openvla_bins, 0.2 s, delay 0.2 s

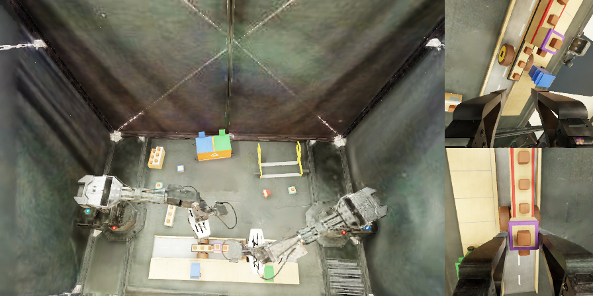R 101 400 1027, -27 32 91, 1 -94 33, 31. L -98 346 1038, 0 76 65, 37 61 -71, 35. Camera 1240, 0 -44 -90

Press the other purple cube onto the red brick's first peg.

128 128 128 128 128 128 0 124 134 126 148 146 136 158
